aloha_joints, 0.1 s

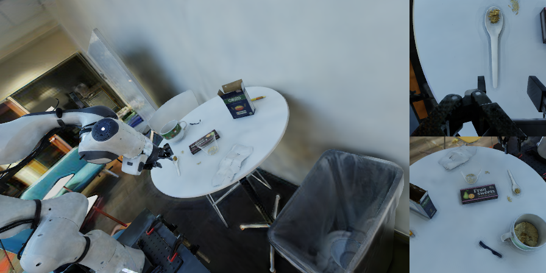R joints -40 -31 20 -158 52 121 65, 385 -25 107, 27 47 -84, 86 -50 0, 50. Camera 226 -758 515, 40 77 -50, 60 -63 -50
[-0.701, -0.544, 0.345, -2.762, 0.903, 2.120, 1.135, 0.57]

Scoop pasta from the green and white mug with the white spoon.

[-0.698, -0.552, 0.342, -2.753, 0.901, 2.105, 1.148, 0.57]
